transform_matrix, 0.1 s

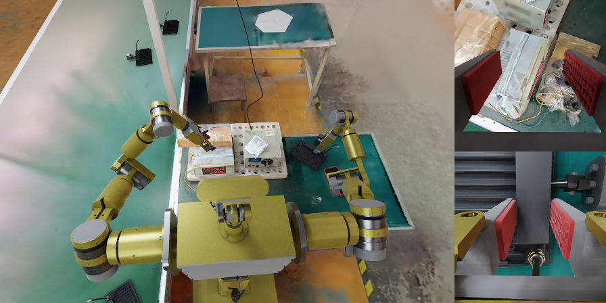R 576 -540 49, 13 14 -98, 72 -70 0, 30. L 462 63 362, 17 -43 -89, -94 -35 -1, 55. Camera -192 18 1323, 53 -2 -85, -7 -100 -2
right matrix: 0.685 0.717 0.131 0.576 0.704 -0.697 0.137 -0.540 0.189 -0.002 -0.982 0.049; gripper: 0.030
left matrix: 0.310 -0.936 0.166 0.462 -0.832 -0.351 -0.429 0.063 0.460 -0.005 -0.888 0.362; gripper: 0.055

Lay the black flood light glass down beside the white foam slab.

right matrix: 0.678 0.724 0.128 0.576 0.710 -0.690 0.142 -0.539 0.191 -0.005 -0.982 0.045; gripper: 0.000
left matrix: 0.316 -0.935 0.161 0.460 -0.835 -0.355 -0.421 0.061 0.450 -0.001 -0.893 0.362; gripper: 0.056
